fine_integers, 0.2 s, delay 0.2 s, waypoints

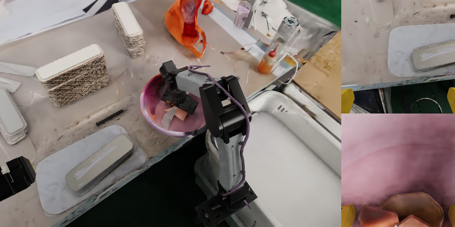R 417 -283 17, 11 -21 -97, -85 -53 2, 92. L 274 278 312, 47 0 -88, 3 -100 1, 94. Camera 9 22 811, 42 -27 -86, -48 -88 4
41702,-28349,1727,26212,-14461,3091,9166,27428,27754,31223,30469,421,7529,9440

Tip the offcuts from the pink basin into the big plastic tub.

41702,-28349,1727,26189,-14487,3080,5166,27423,27748,31236,30465,419,7534,9440
